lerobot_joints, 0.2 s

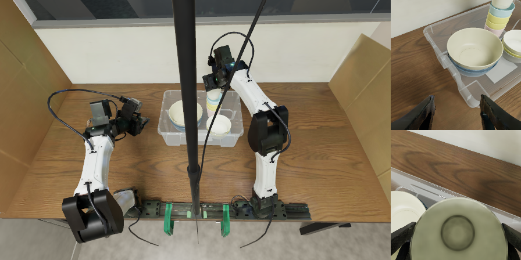R joints 20 114 113 -49 -1 -2, 505 -75 243, 59 23 -77, 35 -94 -1, 76. L joints 13 59 49 -32 40 30, 307 220 240, 71 -47 -52, -55 -83 1, 45. Camera -190 -15 882, 56 3 -83, 2 -100 -2
{"right_j1.pos": 19.6, "right_j2.pos": 114.4, "right_j3.pos": 113.3, "right_j4.pos": -48.9, "right_j5.pos": -1.3, "right_j6.pos": -2.0, "right_grip.pos": 82, "left_j1.pos": 13.2, "left_j2.pos": 59.3, "left_j3.pos": 49.2, "left_j4.pos": -31.6, "left_j5.pos": 39.8, "left_j6.pos": 29.9, "left_grip.pos": 48}

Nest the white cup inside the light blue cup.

{"right_j1.pos": 19.4, "right_j2.pos": 112.4, "right_j3.pos": 101.1, "right_j4.pos": -40.1, "right_j5.pos": 0.5, "right_j6.pos": -0.7, "right_grip.pos": 37, "left_j1.pos": 13.2, "left_j2.pos": 59.3, "left_j3.pos": 49.2, "left_j4.pos": -31.6, "left_j5.pos": 39.8, "left_j6.pos": 29.9, "left_grip.pos": 49}
